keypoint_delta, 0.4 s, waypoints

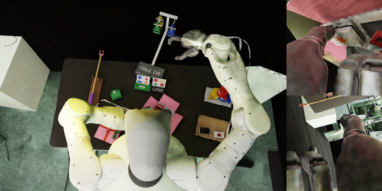R 143 897 559, -59 81 -1, 38 28 -88, 66, tips -40 -58 204, -37 -134 204, -15 -76 100, 4 -80 92, 22 -87 79. L 80 1276 289, 42 86 -29, 54 2 84, 33, tips -35 84 195, -34 126 195, -12 79 98, 5 80 91, 25 86 80. Camera 1310, -1 94 34, 100 1 0

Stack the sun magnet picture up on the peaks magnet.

R500500500498498504501501496t500500500i500500500 L501502499503500506495500495t500500500
